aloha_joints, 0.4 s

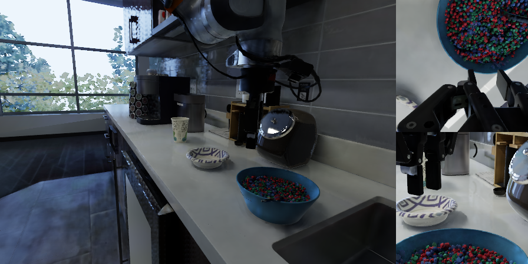R joints 9 9 -46 -116 7 123 -138, 468 -333 148, -1 0 -100, -99 -13 1, 32. Camera -10 -441 275, 86 45 -22, 47 -88 3
[0.154, 0.159, -0.797, -2.020, 0.122, 2.147, -2.417, 0.37]

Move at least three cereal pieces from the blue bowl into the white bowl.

[0.078, 0.305, -0.781, -1.890, 0.239, 2.122, -2.527, 0.37]
